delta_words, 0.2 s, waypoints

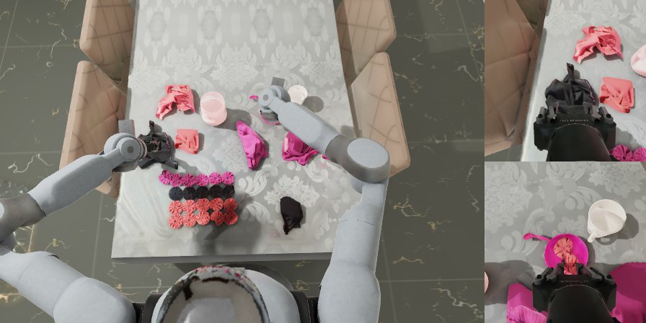R 102 1208 629, 8 94 33, 97 0 -24, 24. L -355 1154 481, -5 90 43, 99 0 10, 54. Camera 1236, -1 94 34, 100 1 0

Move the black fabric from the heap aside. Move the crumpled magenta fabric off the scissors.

R right 3 down 3 away 2 tipaway 0 close 6 L down 6 near 1 tipaway 0 open 1
